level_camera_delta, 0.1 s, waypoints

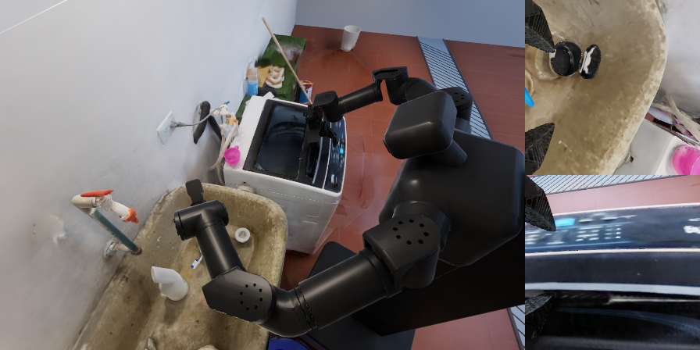R 340 941 903, 45 89 2, -86 43 26, 74. L -206 874 463, -11 86 49, 95 -6 32, 83. Camera 1018, 0 79 61, 100 0 0

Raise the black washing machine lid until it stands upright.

R508487499500501498499 L561483519514507502483
